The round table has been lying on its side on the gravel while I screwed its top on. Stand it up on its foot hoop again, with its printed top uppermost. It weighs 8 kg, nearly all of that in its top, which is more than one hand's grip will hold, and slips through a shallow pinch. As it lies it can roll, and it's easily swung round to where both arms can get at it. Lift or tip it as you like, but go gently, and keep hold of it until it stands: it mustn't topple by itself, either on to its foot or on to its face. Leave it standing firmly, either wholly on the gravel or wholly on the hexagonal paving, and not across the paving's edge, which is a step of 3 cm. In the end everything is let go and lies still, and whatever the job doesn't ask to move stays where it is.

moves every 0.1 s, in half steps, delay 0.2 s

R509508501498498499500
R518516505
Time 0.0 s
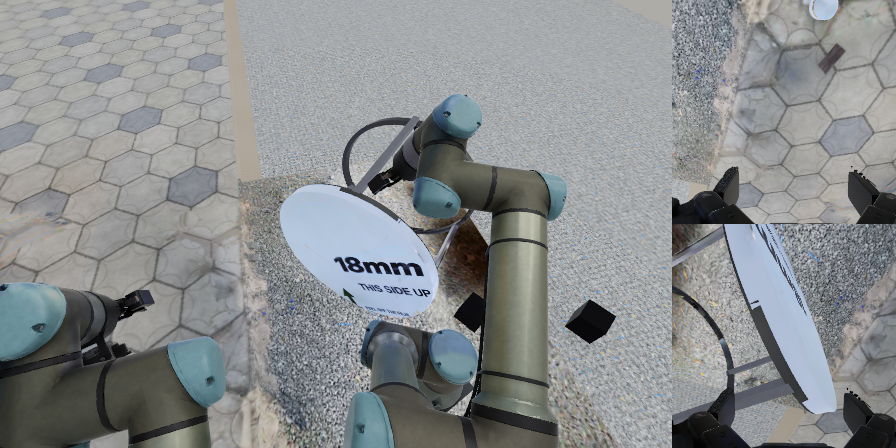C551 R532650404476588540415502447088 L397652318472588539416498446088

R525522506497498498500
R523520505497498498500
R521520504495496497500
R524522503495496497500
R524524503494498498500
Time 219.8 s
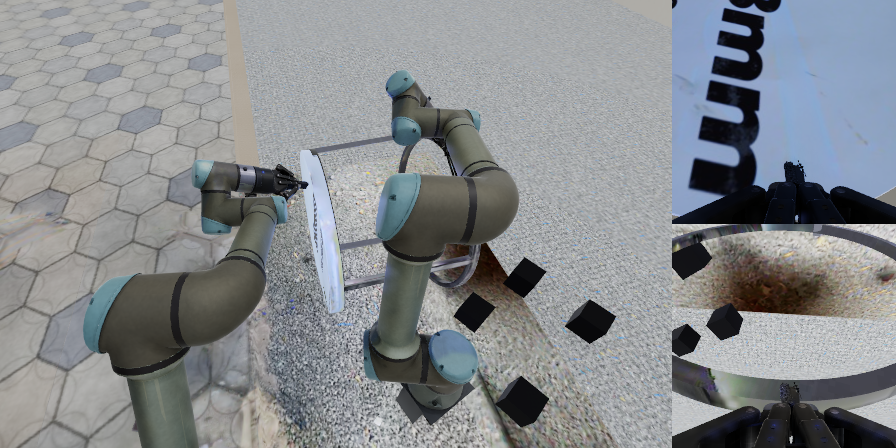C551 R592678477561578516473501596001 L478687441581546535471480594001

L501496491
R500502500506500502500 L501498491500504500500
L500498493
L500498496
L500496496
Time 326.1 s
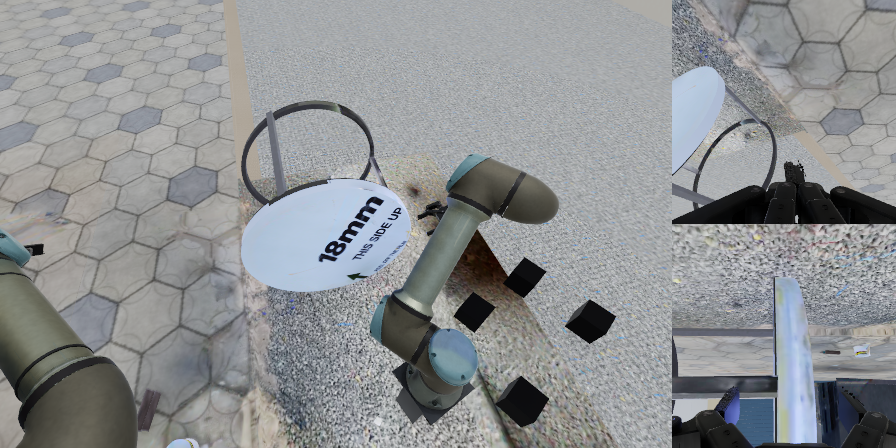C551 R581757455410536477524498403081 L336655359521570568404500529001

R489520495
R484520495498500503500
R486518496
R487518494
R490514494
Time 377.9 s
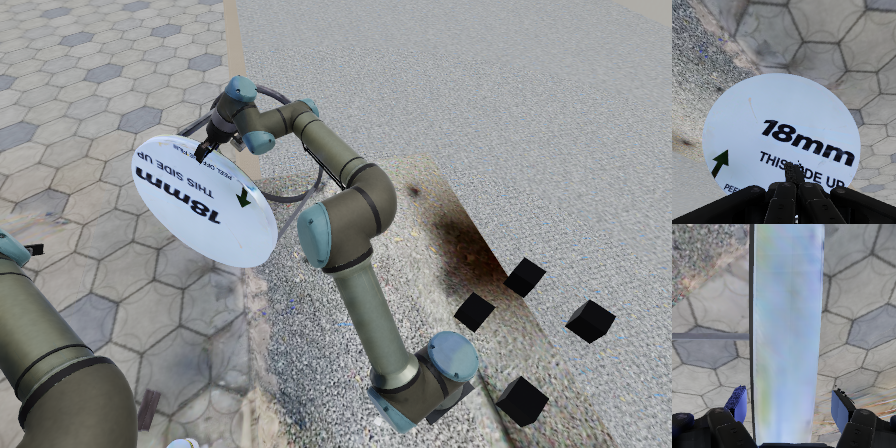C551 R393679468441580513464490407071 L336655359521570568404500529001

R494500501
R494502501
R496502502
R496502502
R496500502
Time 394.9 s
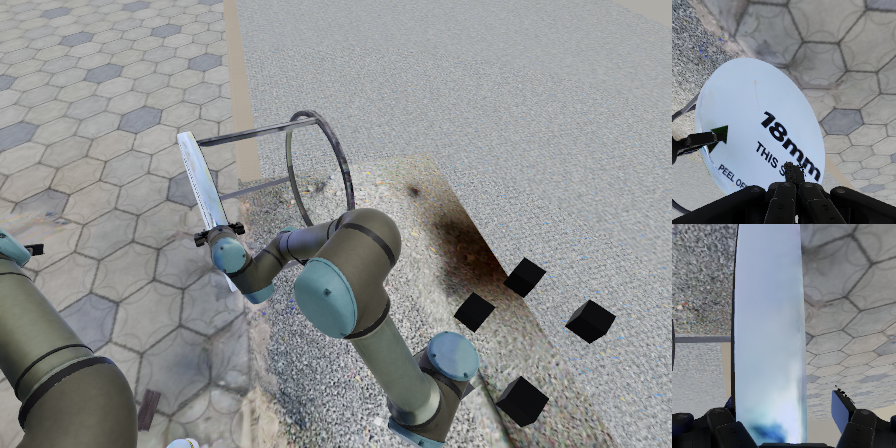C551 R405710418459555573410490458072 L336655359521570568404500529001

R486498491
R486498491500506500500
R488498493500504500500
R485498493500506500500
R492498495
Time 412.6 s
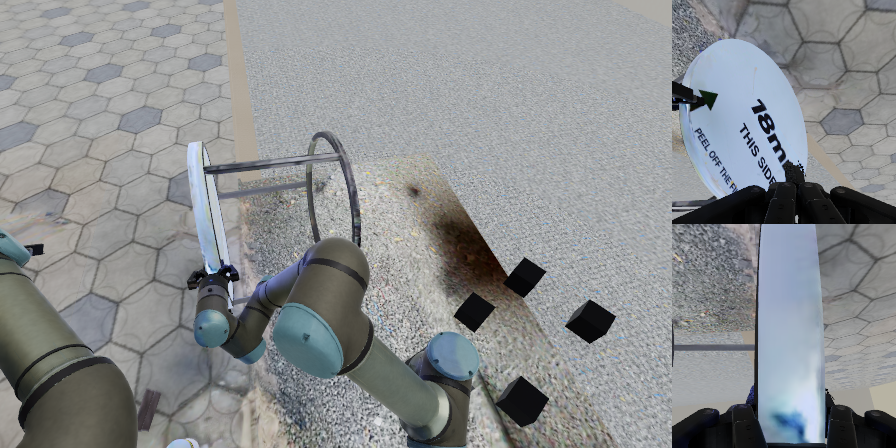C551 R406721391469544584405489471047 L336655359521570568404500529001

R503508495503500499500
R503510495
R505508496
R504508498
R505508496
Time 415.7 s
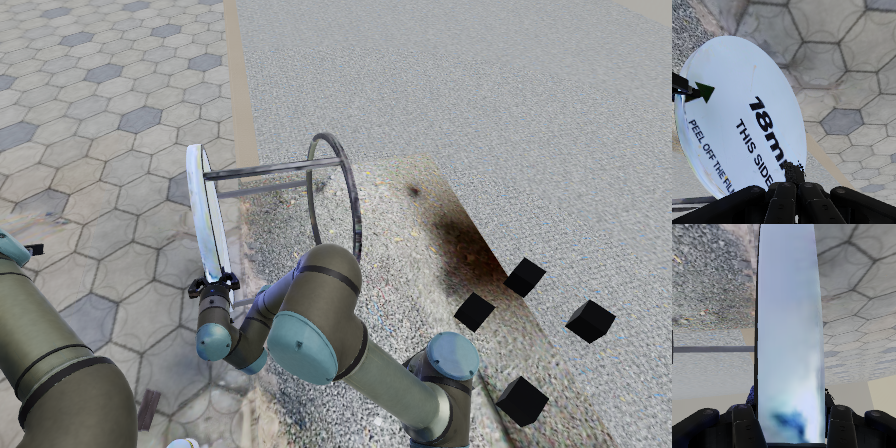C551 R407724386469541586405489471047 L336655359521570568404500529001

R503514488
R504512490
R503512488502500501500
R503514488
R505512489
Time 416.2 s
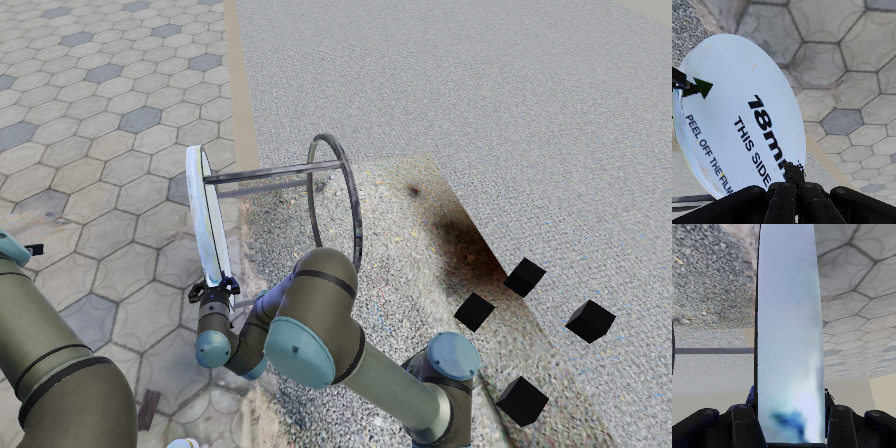C551 R407725384469540587405489471047 L336655359521570568404500529001

R504512490
R505512489503500499500
R505512489
R506512490
R505510492
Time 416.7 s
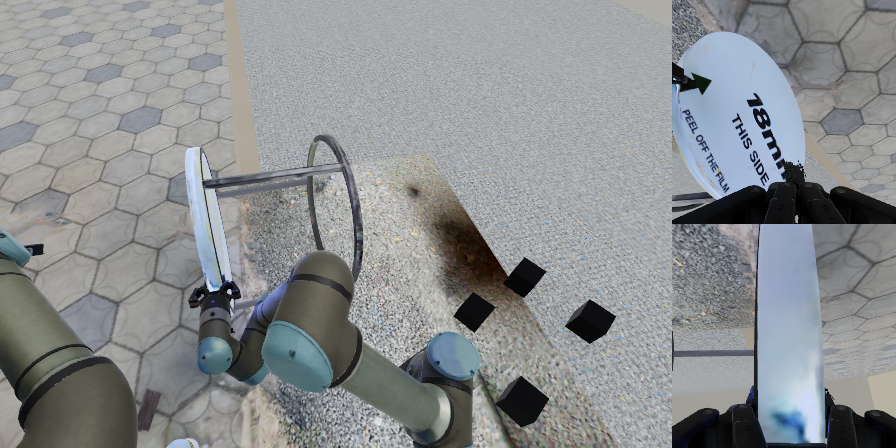C551 R408727381469538587405489471047 L336655359521570568404500529001

R504510493
R504510493
R504510493502500501500
R504510493
R504510493
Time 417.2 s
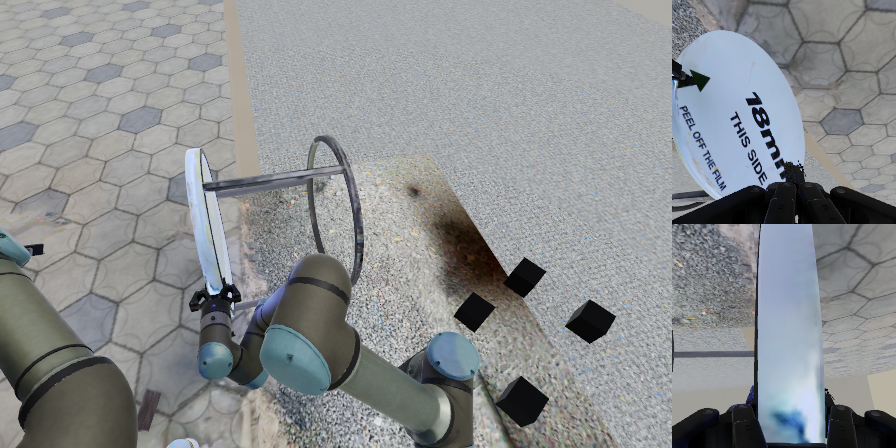C551 R408728379469537587405489471047 L336655359521570568404500529001

R504510493
R504510493
R503508495
R505508496503502499500
R503508495
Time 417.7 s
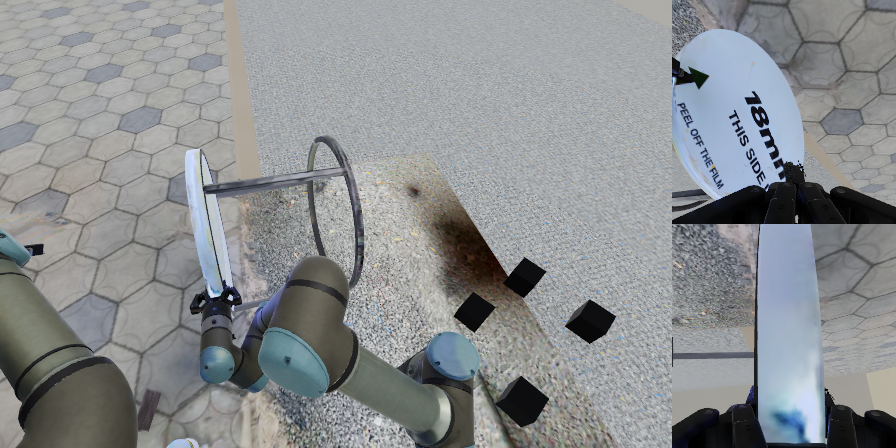C551 R408729378469537588405489471047 L336655359521570568404500529001

R503508495
R504508498
R504508498
R503508495
R503508495
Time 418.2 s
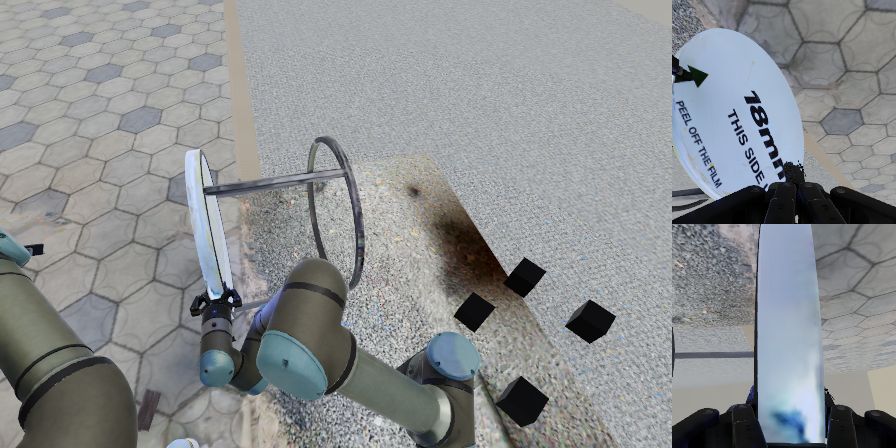C551 R409730377469536588405489471047 L336655359521570568404500529001

R503510495
R502508497
R503508495
R503508495
R503508495
R504508498502500501500
R504508498
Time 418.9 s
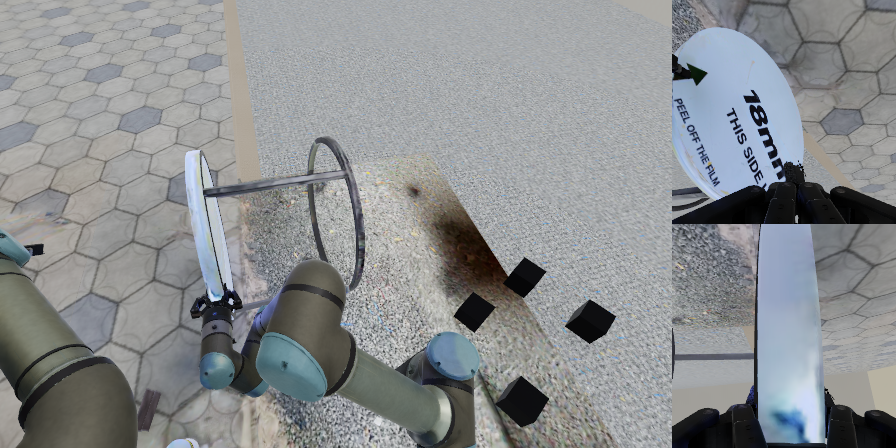C551 R409730376469535588405489471047 L336655359521570568404500529001

R503506499
R502504501
R502504501
R502504501
R502504501
R502504501
R502504501
R502504501
R502504501 L504504512503502499500
R502504501 L507506523504504500500
R502504501 L507508523504504500500
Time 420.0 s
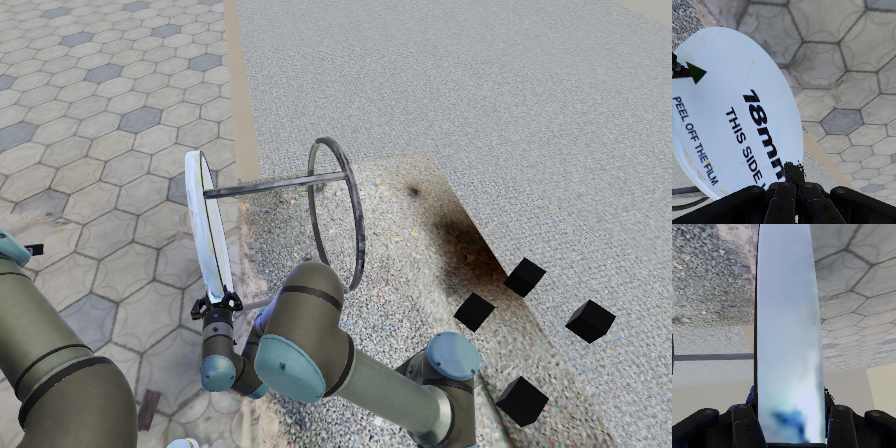C551 R409731376469535588405488471047 L337655360521570569405500530001

R502504501 L508510521504504500500
R502502501 L508512524507506500500
R501502503 L511512531507506500500
R501502503 L510512532507506500500
R501502503 L508510524504504500500
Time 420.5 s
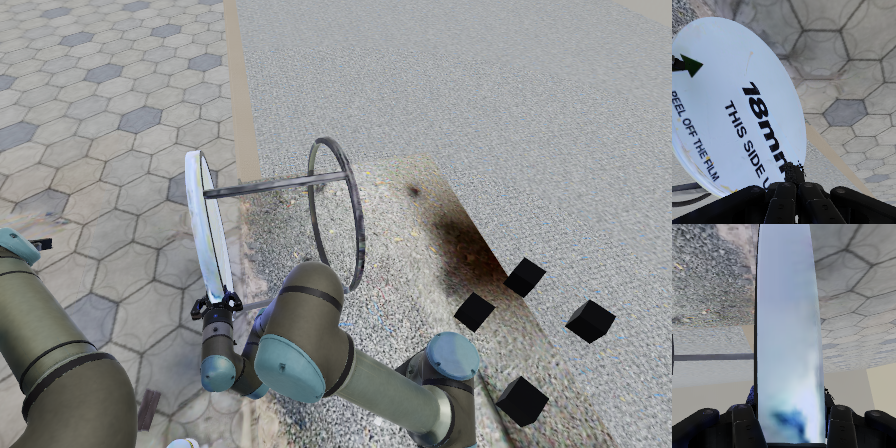C551 R409731376469535588405488471047 L339656366524566571406497534001

R502502501 L508512524506506502500
R502502501 L510510525506506502500
R502502501 L511512531507508500500
R501502503 L511512531507506500500
R501502503 L511514531507506500500
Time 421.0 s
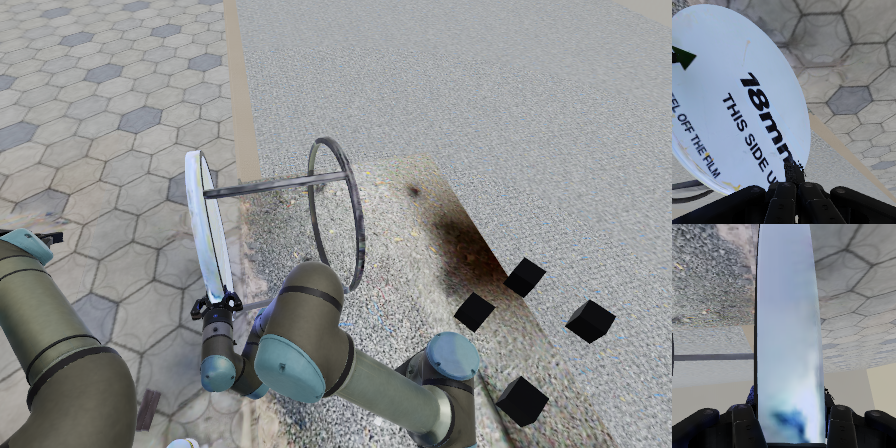C551 R409731376469535589405488471047 L341658371526563573407495537001

R502502501 L511510531507506500500
R502502501 L509512527504506500500
R502504501 L509510527506506502500
R501502503 L510508530508506503500
R501502503 L511510531509506501500
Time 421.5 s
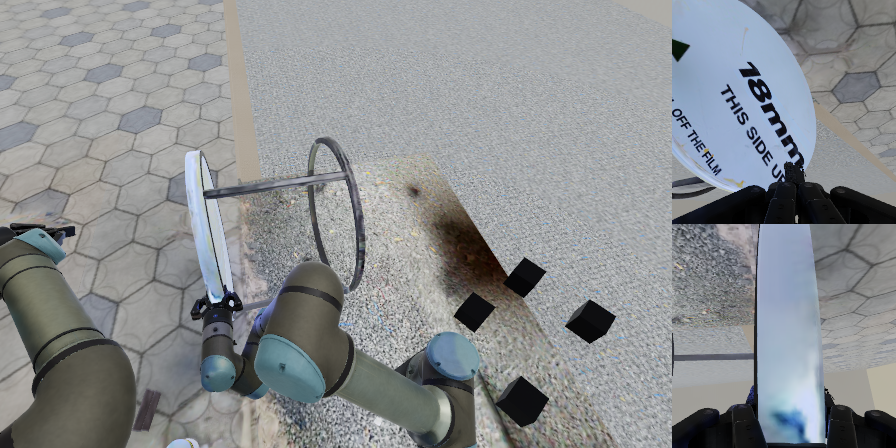C551 R409731376469535589405488471047 L343660378529559575409492541001

R502502501 L511512531507506500500
R502502501 L512512529507506500500
R502502501 L511514531507506500500
R501502503 L510510525506506502500
R501502503 L510512525504506500500
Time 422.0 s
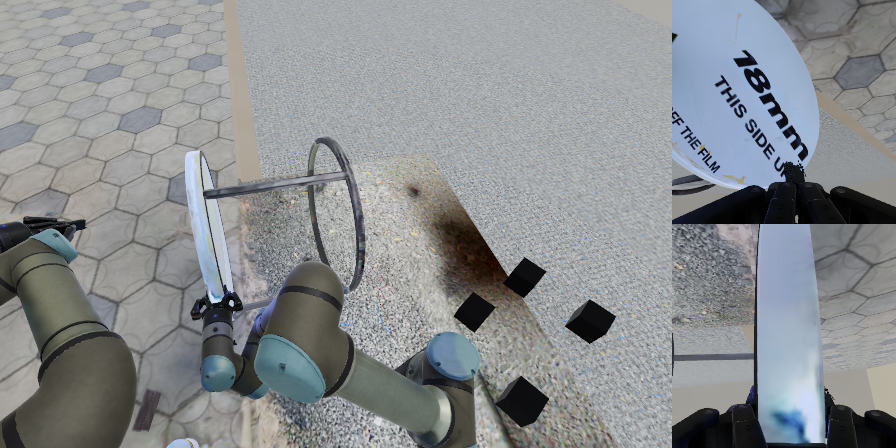C551 R409731376469535589405488471047 L345662384532555577411489545001

R502502501 L512510526504506500500
R502502501 L513510532507506500500
R502502501 L513508532507506500500
R501502503 L511510531507506500500
R501502503 L511512531506506502500
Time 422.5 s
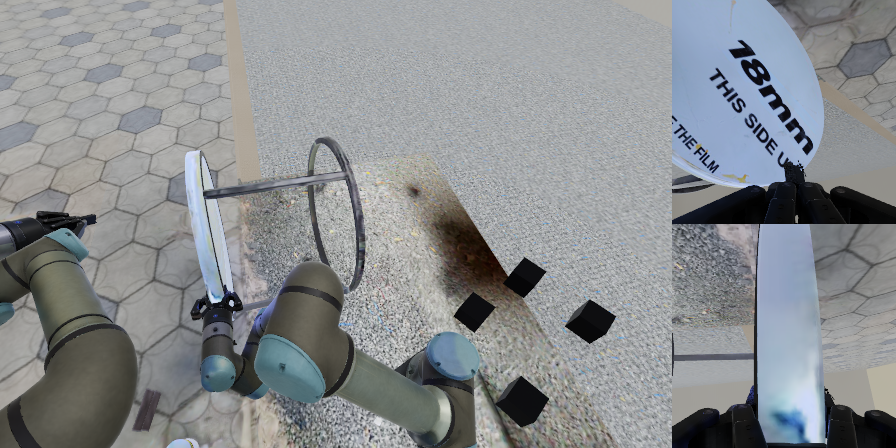C551 R409731376469535589405488471047 L348664390536551578413487548001

R502502501 L509508527506506502500
R502502501 L512508526506506502500
R502502501 L512508526507506500500
R502502501 L514510530509506501500
R501502503 L514510530507506500500
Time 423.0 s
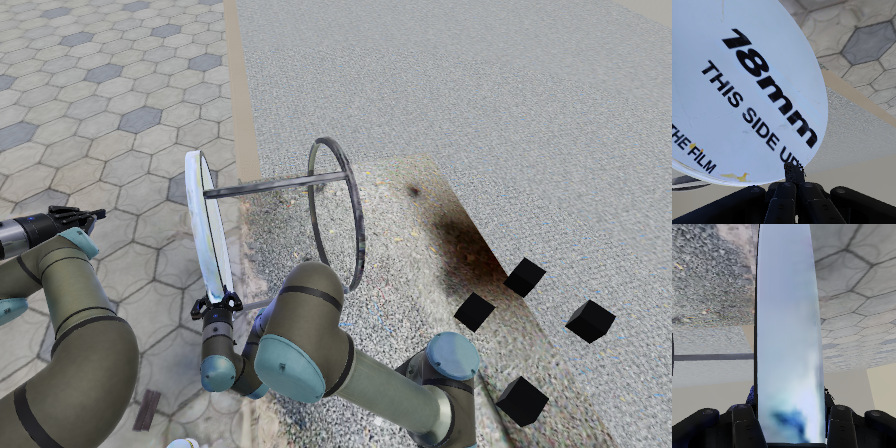C551 R409731376469535589405488471047 L350666397539548579416484551001

R501502503 L513508532506506502500
R502502501 L511508531506506502500
R502502501 L510508525506504502500
R502502501 L513508525507504500500
R502502501 L515508526507504500500
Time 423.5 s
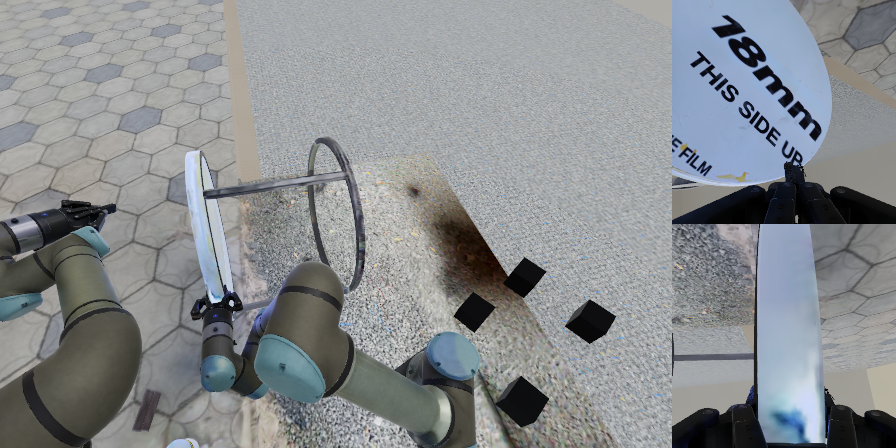C551 R409731376469535589405488471047 L353668403542544579418480554001

R502502501 L515514528507506500500
R501502503 L514510530506506502500
R502502501 L514510530506506502500
R502502501 L516508531506506502500
R502502501 L513508525504506500500
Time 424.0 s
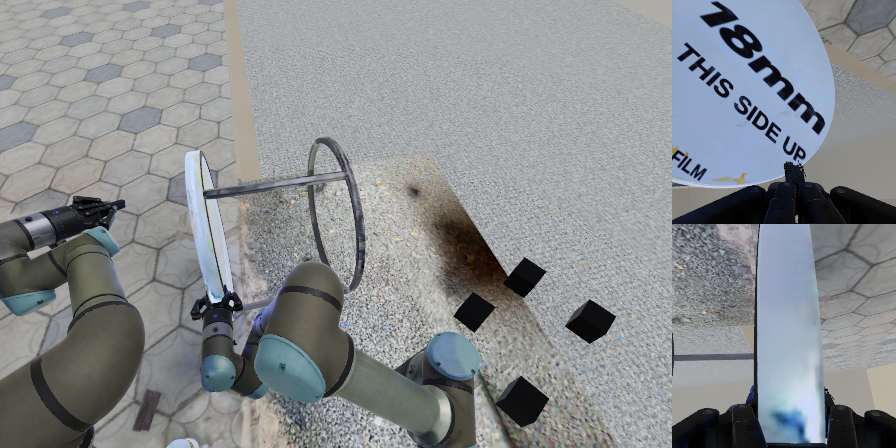C551 R409731376469535589405488471047 L356670409545540580420477556001

R501502503 L513508525504506500500
R501502503 L515508526504504500500
R502502501 L517510530507504500500
R502502501 L517508530507504500500
R502502501 L515510528507506500500
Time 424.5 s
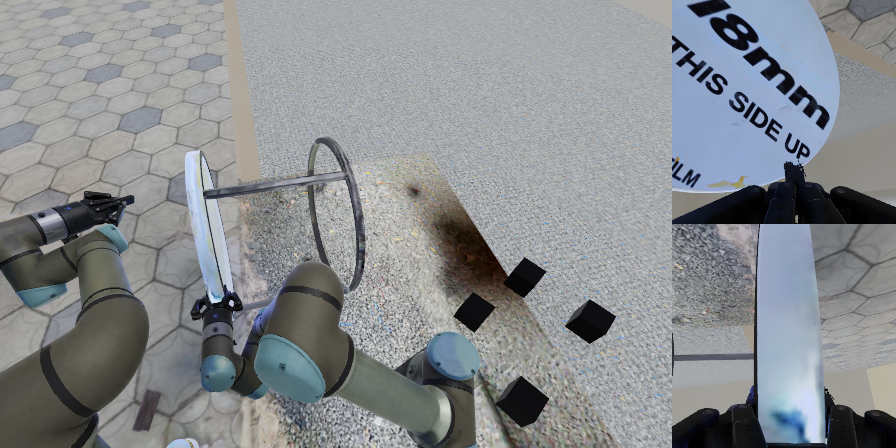C551 R409731376469535589405488471047 L360672415548537580423474558001

R502502501 L518510528506506502500
R501502503 L516508524504506500500
R502502501 L516508524504504500500
R502502501 L516508524504504500500
R502502501 L519510526506504502500
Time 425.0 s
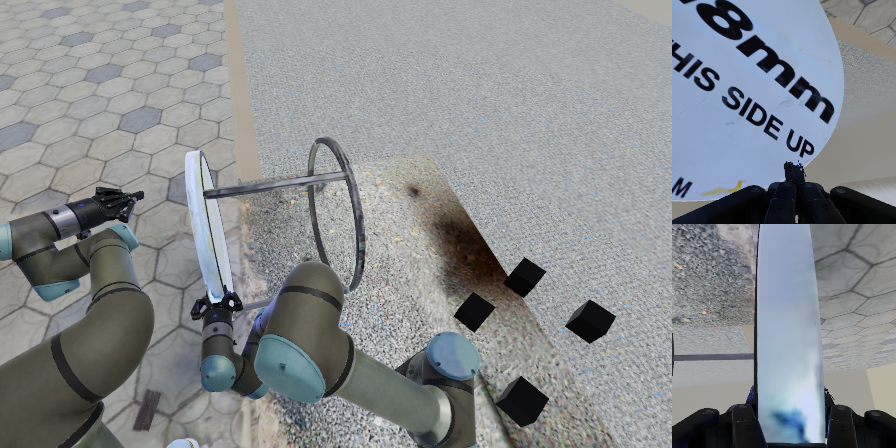C551 R409731376469535589405488471047 L363673421551533579425471560001

R501502503 L521508527506506502500
R501502503 L521508527506506502500
R502502501 L521508527504504500500
R502502501 L517508522504504500500
R502502501 L518508521
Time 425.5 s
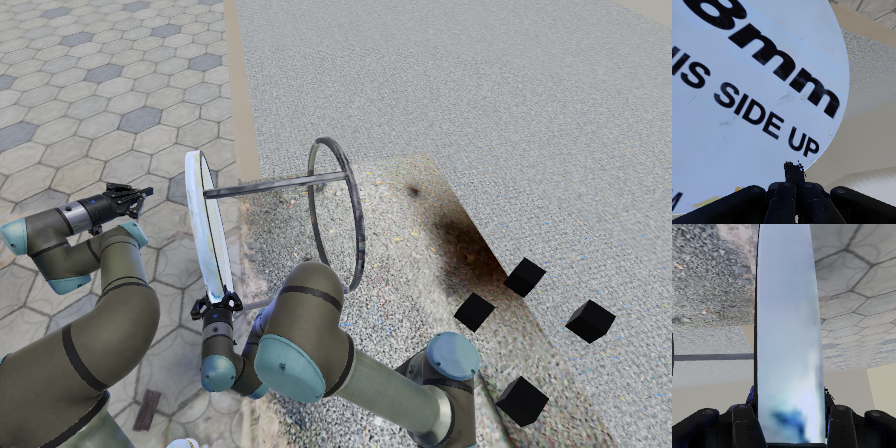C551 R409731376469535589405488471047 L367675426553530579428468561001

R501502503 L519508519504504500500
R501502503 L522508521
R502502501 L519508519504504500500
R502502501 L517506518
R502502501 L515504514
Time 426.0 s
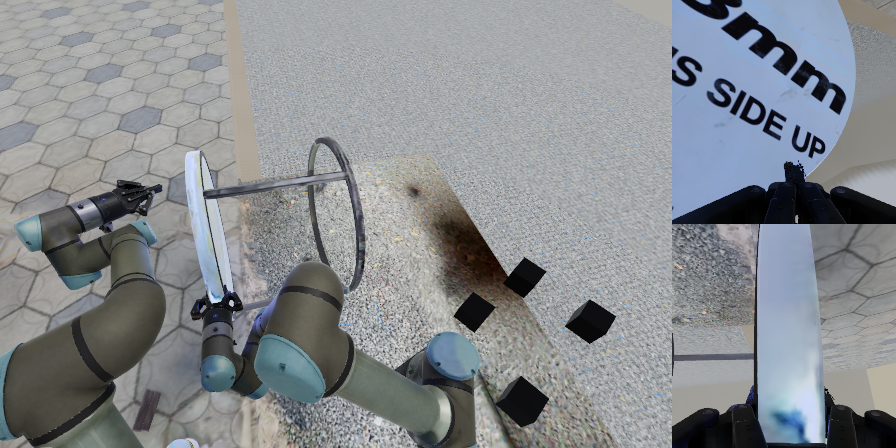C551 R409731376469535589405488471047 L372677431555528578429466562001

R501502503 L513504513503502499500
R501502503 L512504510
R502502501 L512504510
R502502501 L514504509
R502502501 L512506507
